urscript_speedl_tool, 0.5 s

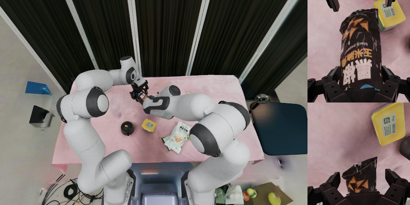R -15 1044 606, -36 90 24, -73 -10 -68, 85. L -95 1068 696, 25 94 -25, -73 1 -68, 77. Camera 1190, -1 85 52, 100 1 0

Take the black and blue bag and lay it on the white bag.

speedl(in_tool([0.031, -0.005, 0.061, 0.00, 0.00, 0.00]), a=5) # right
rq_move(0) # right
speedl(in_tool([0.000, 0.000, 0.000, 0.00, 0.00, 0.00]), a=5) # left
rq_move(24) # left
